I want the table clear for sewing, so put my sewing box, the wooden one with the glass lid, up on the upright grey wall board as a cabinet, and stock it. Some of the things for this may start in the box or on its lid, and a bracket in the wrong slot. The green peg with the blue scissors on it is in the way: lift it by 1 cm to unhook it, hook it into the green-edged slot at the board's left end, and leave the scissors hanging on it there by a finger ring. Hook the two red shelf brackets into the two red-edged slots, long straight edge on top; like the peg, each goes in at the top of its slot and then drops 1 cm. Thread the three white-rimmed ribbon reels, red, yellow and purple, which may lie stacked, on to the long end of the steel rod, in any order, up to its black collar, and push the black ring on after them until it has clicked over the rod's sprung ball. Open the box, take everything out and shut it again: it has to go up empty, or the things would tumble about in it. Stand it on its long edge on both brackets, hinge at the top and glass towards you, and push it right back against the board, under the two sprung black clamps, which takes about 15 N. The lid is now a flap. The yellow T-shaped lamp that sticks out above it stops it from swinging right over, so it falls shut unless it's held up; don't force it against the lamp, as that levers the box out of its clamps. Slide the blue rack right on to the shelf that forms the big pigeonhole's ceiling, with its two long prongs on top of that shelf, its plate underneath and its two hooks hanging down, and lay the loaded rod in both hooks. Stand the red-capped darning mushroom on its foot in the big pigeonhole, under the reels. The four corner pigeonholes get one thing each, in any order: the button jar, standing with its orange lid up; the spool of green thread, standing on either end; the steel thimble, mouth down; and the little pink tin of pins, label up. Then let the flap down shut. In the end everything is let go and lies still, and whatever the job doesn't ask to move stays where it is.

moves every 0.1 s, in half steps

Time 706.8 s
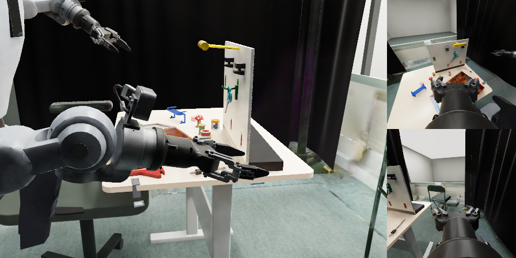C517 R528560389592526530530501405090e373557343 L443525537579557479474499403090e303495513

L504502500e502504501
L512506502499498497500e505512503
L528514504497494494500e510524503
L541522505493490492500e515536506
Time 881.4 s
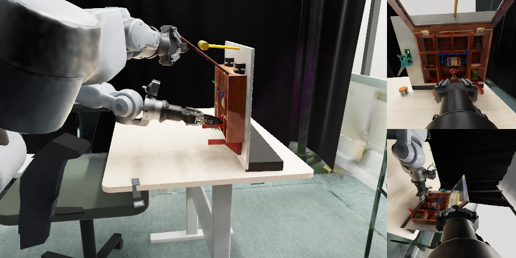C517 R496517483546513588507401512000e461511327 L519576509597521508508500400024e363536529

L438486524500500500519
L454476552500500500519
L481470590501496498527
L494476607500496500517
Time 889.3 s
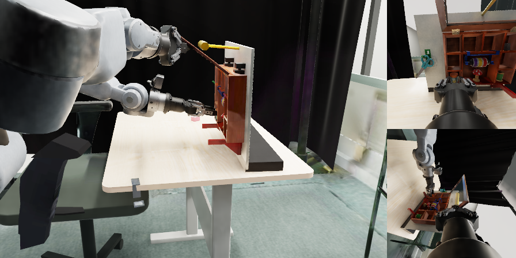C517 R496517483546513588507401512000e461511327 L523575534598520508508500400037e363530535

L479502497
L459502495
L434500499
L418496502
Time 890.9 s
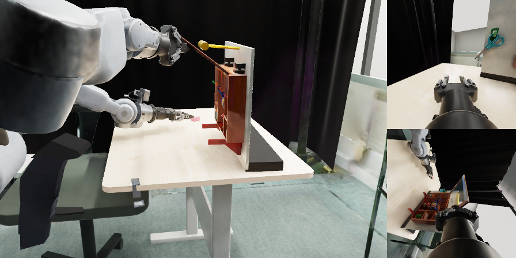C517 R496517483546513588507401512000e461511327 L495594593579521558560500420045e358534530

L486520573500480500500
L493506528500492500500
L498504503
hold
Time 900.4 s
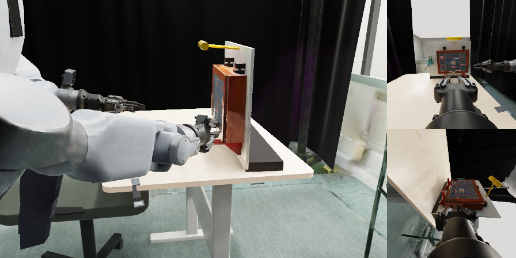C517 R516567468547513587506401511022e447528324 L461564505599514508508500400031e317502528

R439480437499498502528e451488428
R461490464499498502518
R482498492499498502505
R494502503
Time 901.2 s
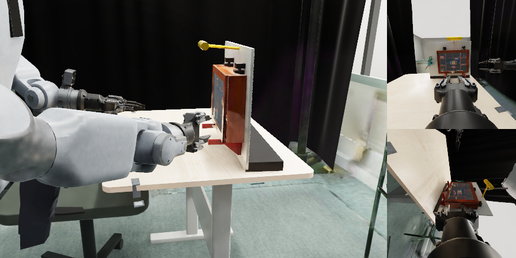C517 R510565462546513588507401512045e442526316 L461564505599514508508500400031e317503527

R497504501
hold
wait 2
L542478503
L584456506
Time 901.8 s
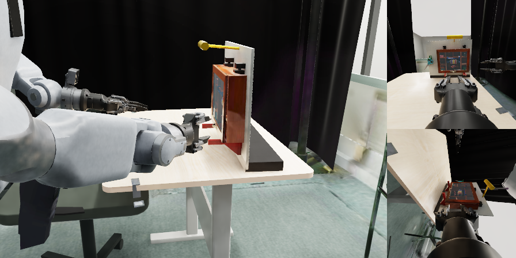C517 R509566462546514588507401512045e442526316 L465563505598516508508500400031e319505528

L611430508
L609430507
L607432506
L607434506
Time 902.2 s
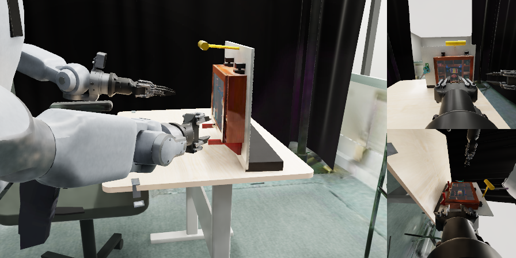C517 R509566462546514588507401512045e442526316 L487551507599515508508500400031e332514533

L606436508
L605436509
L593450507
L579464506
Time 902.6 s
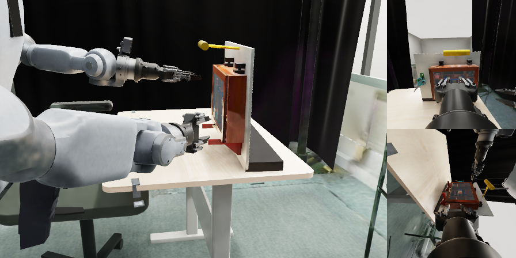C517 R509566462546514588507401512045e442526316 L506540508599514507508500400031e347523535

L563486506
L555494504
L533500503
L511500501
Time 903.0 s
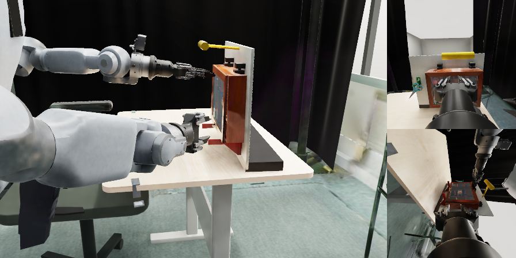C517 R509566462546514588507401512045e442526316 L515539509599514508508500400031e355528534

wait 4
L503500499
L504498500
L506496501
L506498501
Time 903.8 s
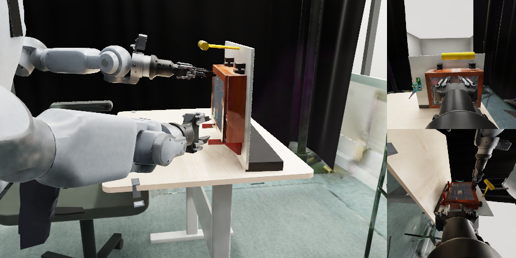C517 R509566462546514588507401512045e442526316 L515538509599514508508500400031e356528534

L504498500
L503500499
L503500499
L504500500
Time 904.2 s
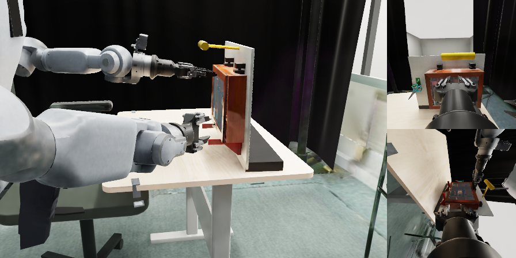C517 R509566462546514588507401512045e442526316 L516538509599514508508500400031e357529534

L504500500
L504500500
L505502499
L504500500
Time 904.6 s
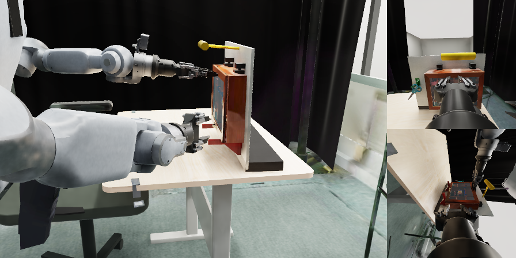C517 R509566462546514588507401512045e442526316 L517538509599514508508500400031e357529534

L503500499
L503500499
L504500500
L504500500
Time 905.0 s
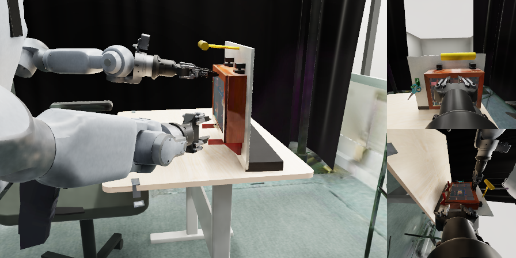C517 R509566462546514588507401512045e442526316 L517538509599514508508500400031e357529534

L504500500
L500500500
hold
L498500499
hold
L470508499500500500512
L444516498500500500512
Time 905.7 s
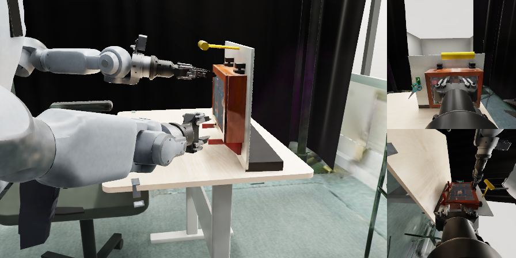C517 R509566462546514588507401512045e442526316 L513540509599514507508500400037e354528534

L431526495502500501521
L430524494500500500515
L430524494499500502522
L429524496501500503515
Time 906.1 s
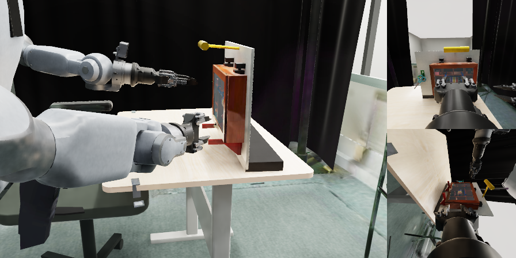C517 R509566462546514588507401512045e442526316 L500544508599514507508500400062e342521535

L430524497502500501522
L431526495500500500515
L458516497500500500509
L487506499
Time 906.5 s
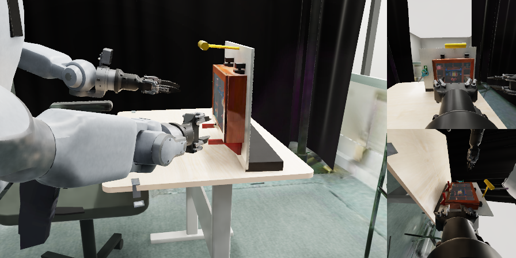C517 R509566462546514588507401512045e442526316 L489549507599514507507500400080e334514534

L501496503
L502496501
hold
hold
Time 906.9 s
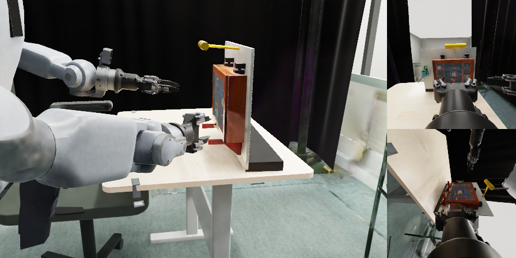C517 R509566462546514588507401512045e442526316 L489548507599514507507500400080e334514534

hold
hold
hold
hold
